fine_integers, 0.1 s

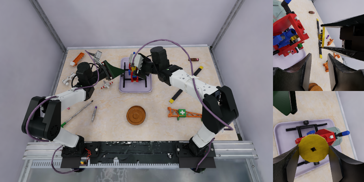R 401 -1 202, 45 79 -42, 86 -25 46, 58. L 377 84 209, 60 -80 -6, -48 -42 77, 32. Camera -114 -18 855, 49 2 -87, 0 -100 -2
40109,-95,20183,-17219,-17272,-15011,5782,37680,8379,20900,17280,-398,10128,3241

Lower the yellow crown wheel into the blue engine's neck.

40113,-191,19892,-17274,-17312,-14888,1648,38713,7430,21747,16906,-502,10427,3198
